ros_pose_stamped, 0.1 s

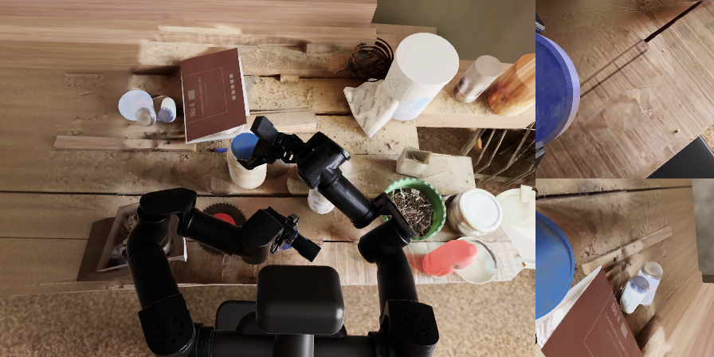R 548 133 206, 29 76 -57, 93 -36 0, 104. L 300 -1 84, 6 -15 -99, -80 58 -14, 93. Camera 54 52 1292, 34 1 -94, 3 -100 1
right_pose: {position: {x: 0.5479, y: 0.1331, z: 0.2063}, orientation: {x: -0.732, y: -0.501, z: -0.380, w: 0.262}}
right_gripper: {position: 0.1040}
left_pose: {position: {x: 0.3004, y: -0.0014, z: 0.0837}, orientation: {x: 0.451, y: -0.889, z: 0.082, w: 0.008}}
left_gripper: {position: 0.0925}

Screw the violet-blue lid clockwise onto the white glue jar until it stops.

right_pose: {position: {x: 0.5451, y: 0.1243, z: 0.2155}, orientation: {x: -0.731, y: -0.502, z: -0.379, w: 0.264}}
right_gripper: {position: 0.1038}
left_pose: {position: {x: 0.3151, y: -0.0080, z: 0.1179}, orientation: {x: 0.447, y: -0.871, z: 0.205, w: 0.024}}
left_gripper: {position: 0.0516}
